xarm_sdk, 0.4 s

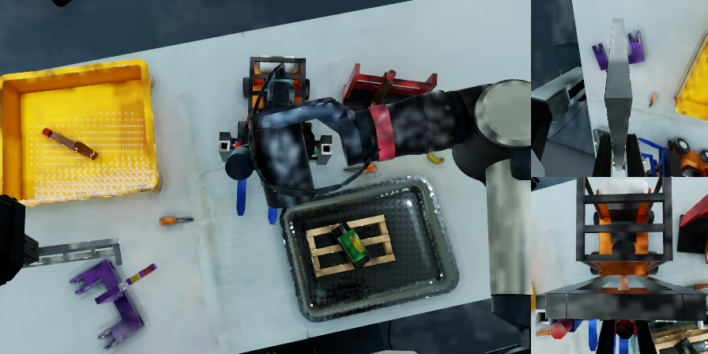R 394 -39 223, 35 -7 -93, -23 -97 -1, 16. L 267 365 325, -28 -18 -94, 96 4 -29, 10. Camera 172 24 992, 20 -4 -98, -19 -98 0
right.set_servo_cartesian([393.9, -39.4, 223.4, -179.3, -21.1, -13.7])
right.set_gripper_position(278)
left.set_servo_cartesian([267.0, 364.6, 325.3, -163.0, 9.0, 95.2])
left.set_gripper_position(176)

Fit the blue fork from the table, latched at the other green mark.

right.set_servo_cartesian([391.2, -38.1, 218.7, -179.3, -22.6, -13.3])
right.set_gripper_position(0)
left.set_servo_cartesian([267.1, 364.5, 325.0, -163.1, 9.0, 95.3])
left.set_gripper_position(0)
